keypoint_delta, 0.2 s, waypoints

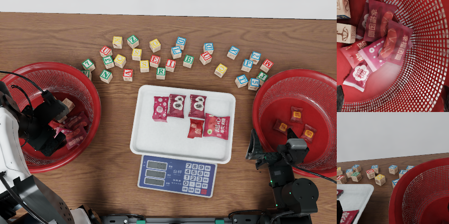R 305 727 215, -6 7 100, 99 9 6, 100. L -294 776 222, 20 97 14, 78 -7 -63, 93. Camera 913, 4 94 35, 100 -4 0

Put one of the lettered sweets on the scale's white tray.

R500500500496499500505500500 L509527522516493505468515425
